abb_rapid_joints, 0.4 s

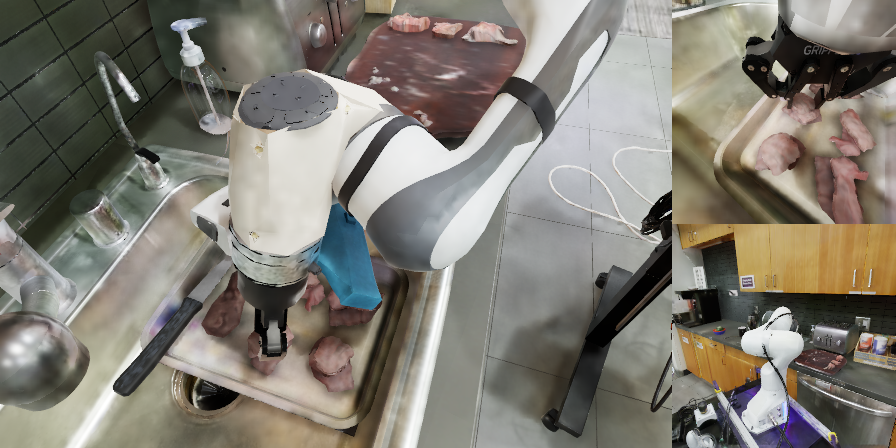R joints 42 76 21 -54 -30 139 24, 479 677 -81, 14 20 -97, 68 -73 -5, 43. Camera 252 797 422, 39 -49 -78, -83 -56 -7
MoveAbsJ [42.5,75.9,21.3,-53.7,-30.5,139.3,23.5], vmax, fine, tool0;
g_MoveTo 42.7;

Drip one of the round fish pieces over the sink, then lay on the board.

MoveAbsJ [41.7,72.1,21.6,-57.7,-30.6,139.1,24.5], vmax, fine, tool0;
g_MoveTo 2.2;
